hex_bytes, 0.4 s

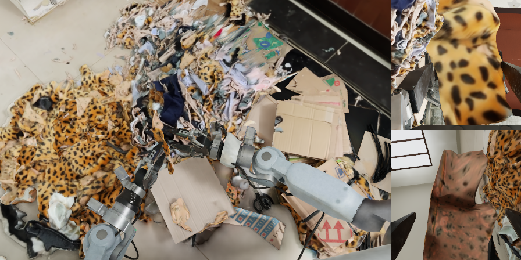R -75 905 345, -96 5 28, 3 100 -8, 100. L -94 901 307, 48 6 87, -3 -100 8, 76. Camera 1181, 0 93 38, 100 0 0

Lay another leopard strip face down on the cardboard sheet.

80A7F389680C8028040007A08048687F88197E565C
